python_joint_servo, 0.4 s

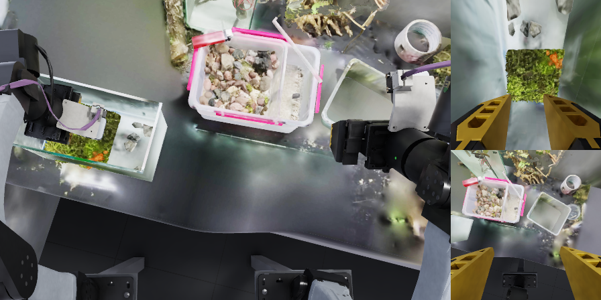R joints -12 76 98 -83 -6 -11, 272 -270 313, 49 1 -87, 2 -100 0, 93. L joints 7 104 82 -65 8 110, 345 248 103, 7 -14 -99, -97 22 -10, 44. Camera 134 -9 863, 20 -6 -98, -1 -100 6
right.servo_j([-0.204, 1.331, 1.714, -1.455, -0.108, -0.198])
right.gripper.move(0.093)
left.servo_j([0.123, 1.810, 1.429, -1.141, 0.147, 1.922])
left.gripper.move(0.044)

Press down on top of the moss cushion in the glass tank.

left.servo_j([0.143, 1.630, 1.577, -1.335, 0.239, 1.961])
left.gripper.move(0.045)
